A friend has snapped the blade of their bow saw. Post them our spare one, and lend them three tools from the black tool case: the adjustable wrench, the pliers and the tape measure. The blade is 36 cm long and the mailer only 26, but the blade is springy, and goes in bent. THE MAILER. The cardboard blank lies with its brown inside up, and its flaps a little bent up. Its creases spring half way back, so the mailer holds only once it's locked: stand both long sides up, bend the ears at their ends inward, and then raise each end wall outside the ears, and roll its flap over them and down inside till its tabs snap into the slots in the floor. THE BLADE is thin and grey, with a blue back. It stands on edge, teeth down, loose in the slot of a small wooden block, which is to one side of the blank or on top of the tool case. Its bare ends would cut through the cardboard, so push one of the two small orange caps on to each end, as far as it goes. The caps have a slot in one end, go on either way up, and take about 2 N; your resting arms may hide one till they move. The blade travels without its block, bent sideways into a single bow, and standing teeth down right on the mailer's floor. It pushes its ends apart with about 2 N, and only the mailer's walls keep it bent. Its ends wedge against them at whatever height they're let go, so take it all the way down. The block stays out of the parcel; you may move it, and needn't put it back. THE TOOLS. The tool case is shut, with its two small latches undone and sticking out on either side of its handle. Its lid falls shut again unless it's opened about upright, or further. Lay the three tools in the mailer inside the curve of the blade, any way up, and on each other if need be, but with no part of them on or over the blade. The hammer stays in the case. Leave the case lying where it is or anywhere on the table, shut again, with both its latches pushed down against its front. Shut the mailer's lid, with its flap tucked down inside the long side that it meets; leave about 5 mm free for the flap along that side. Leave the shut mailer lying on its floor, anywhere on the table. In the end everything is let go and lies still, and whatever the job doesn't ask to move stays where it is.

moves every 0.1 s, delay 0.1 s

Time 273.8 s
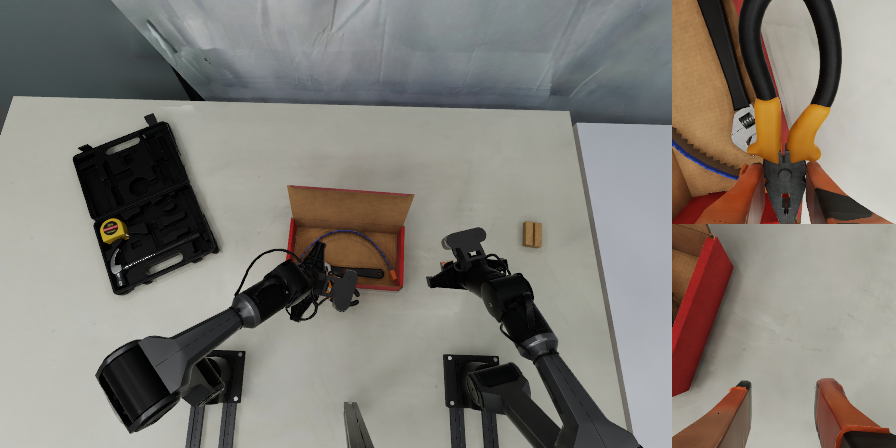C572 R563715294490591540597500524036 L491717286510599511470514406024

L517508536500488501490
L509506527500491501490
L503506523500492501490
L499506521500492501490
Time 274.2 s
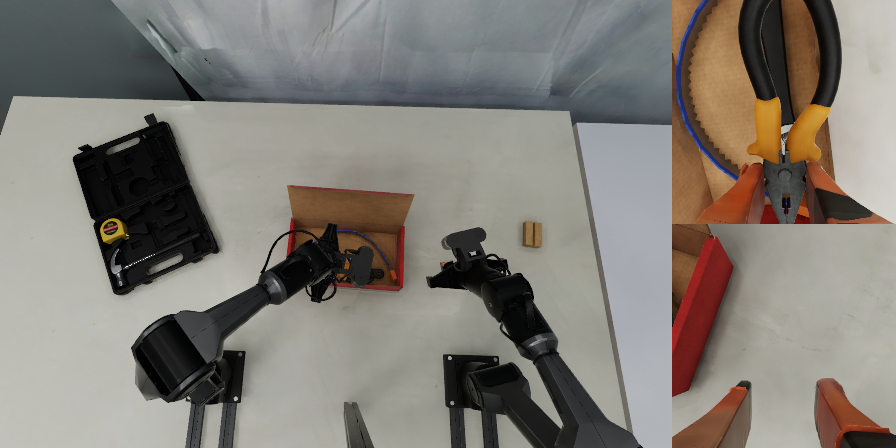C572 R563715294490591540597500524036 L496720295508599512480514403024

L498506521499493501490
L498505518499494501490
L498504515500495501490
L498503512500495501490
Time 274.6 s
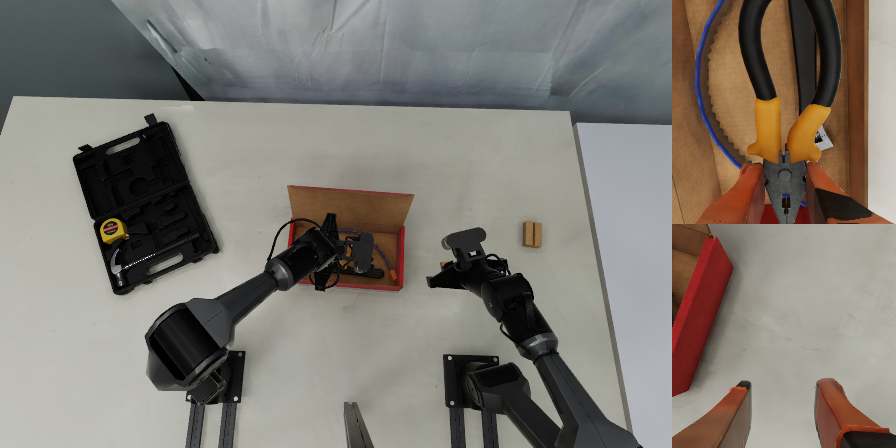C572 R563715294490591540597500524036 L496722300506599512486512402024

L498503511500496501490
L498502511500496501490
L498502511500496501490
L498502510500496501490
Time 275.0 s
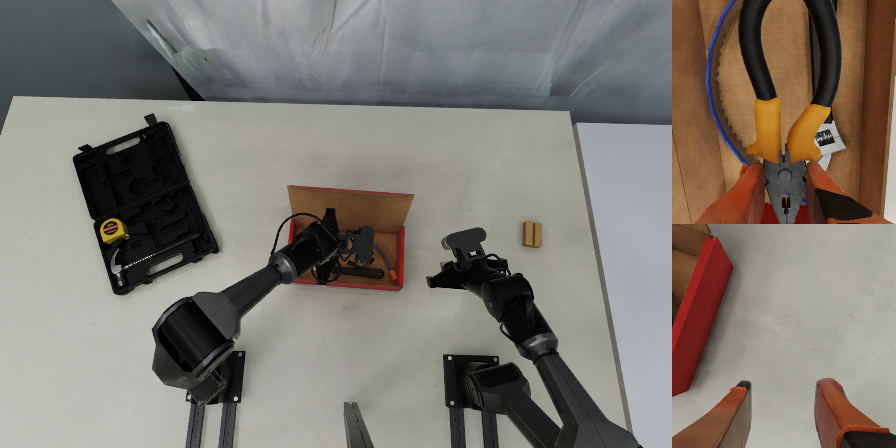C572 R563715294490591540597500524036 L496723304505599511490512401024

L498502507
L498501505
L498500503
L499500503
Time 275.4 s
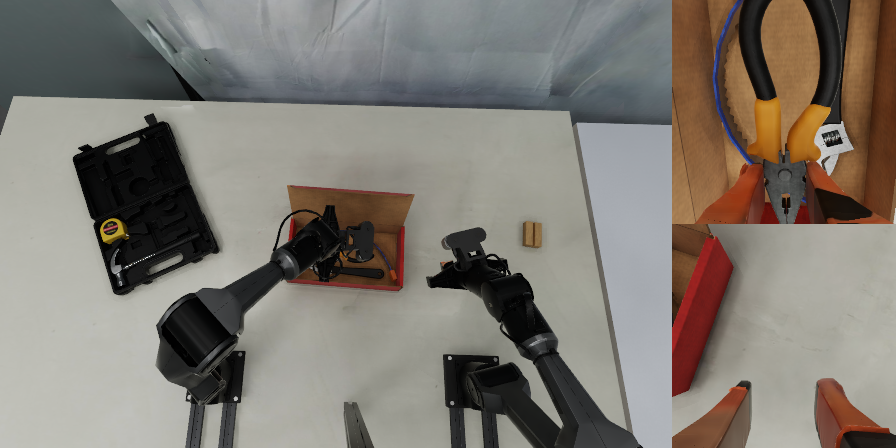C572 R563715294490591540597500524036 L496723305504599511492512401024

L499500502
L498500502
L498500502
L498500502
L498500502
L498500502
L498500502
L499500502
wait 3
L500515502501500501504
L500530504502500502500
L501528503
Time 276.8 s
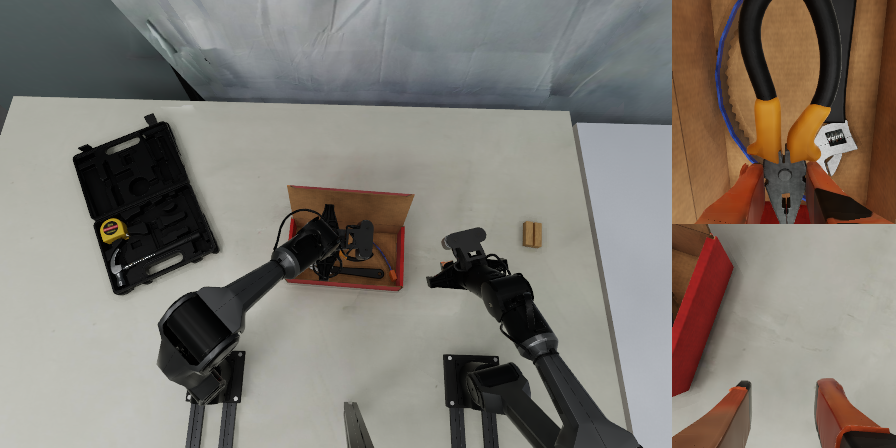C572 R563715294490591540597500524036 L495726306502599512493512401024

L501533502503500502500
L502536503503500502500
L503529502503500502500
L503523499
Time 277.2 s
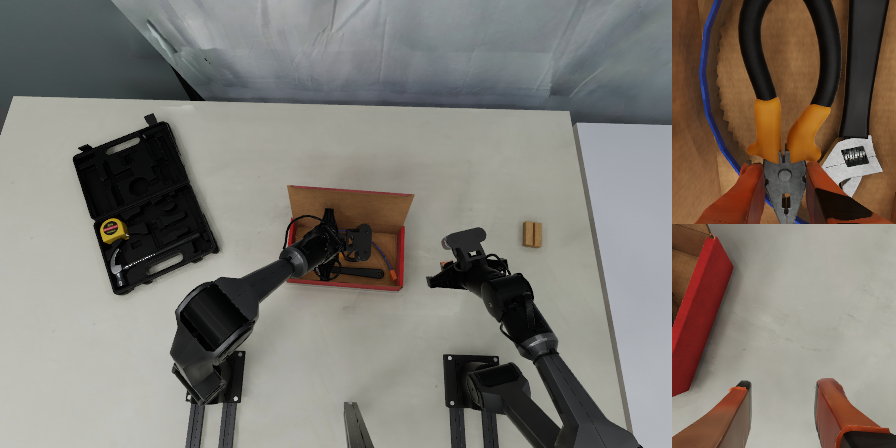C572 R563715294490591540597500524036 L494736308499599514494514401024

L503519498
L503519497
L502520497
L502515497500502499514
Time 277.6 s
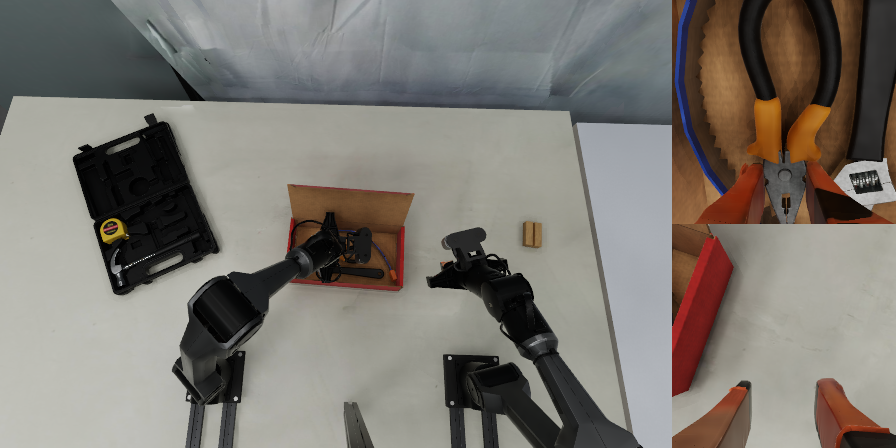C572 R563715294490591540597500524036 L495743308498599515494515401024

L501508497500502499513
L501504497500501499507
L501504497
L500504497
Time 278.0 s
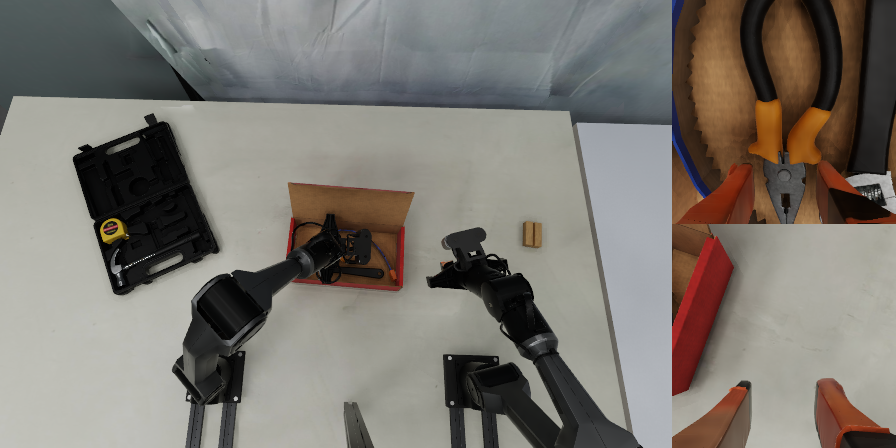C572 R563715294490591540597500524036 L495744308499599516494516401036

L500504497
L500504496
L500504496
L499484496499502499500
L498464495498502497500
L494448493497502496500
L492441492496501496500
L481453498497496497536
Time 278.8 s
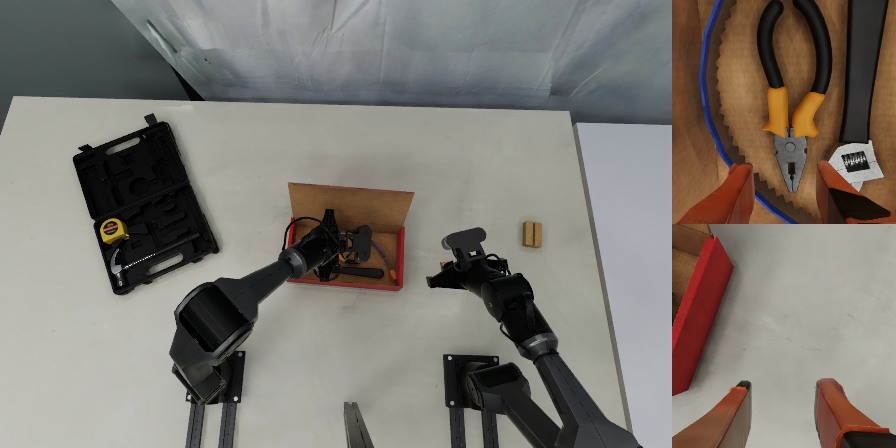C572 R563715294490591540597500524036 L494730307503599515493515401036

L472467503498491498536
L465476508500488498521
L475486506500491499500
L473488503499490499500
